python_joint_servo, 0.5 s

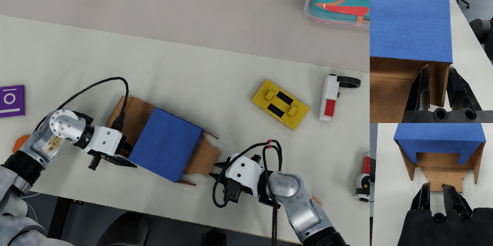R joints -38 -65 50 -12 42 10 47, 243 -56 49, 7 80 -60, 99 -10 -2, 16. L joints -21 59 -25 6 -25 -7 -74, 218 116 32, -8 -84 -54, -100 8 3, 16. Camera 115 -26 899, 24 7 -97, 28 -96 0
right.servo_j([-0.656, -1.142, 0.873, -0.205, 0.733, 0.180, 0.823])
right.gripper.move(0.016)
left.servo_j([-0.368, 1.027, -0.433, 0.111, -0.437, -0.130, -1.294])
left.gripper.move(0.016)

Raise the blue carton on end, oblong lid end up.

right.gripper.move(0.009)
left.servo_j([-0.362, 1.031, -0.432, 0.103, -0.438, -0.129, -1.291])
left.gripper.move(0.009)
